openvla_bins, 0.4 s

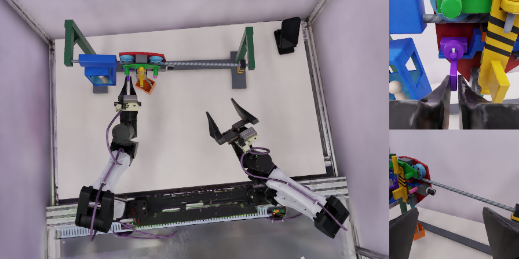R 84 -64 1043, -44 -86 -27, 87 -48 10, 86. L -228 -170 1143, 0 -100 -9, 99 -1 15, 8. Camera 1391, 1 -19 -98

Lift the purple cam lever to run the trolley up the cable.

128 128 128 128 128 128 254 128 128 127 128 128 127 69
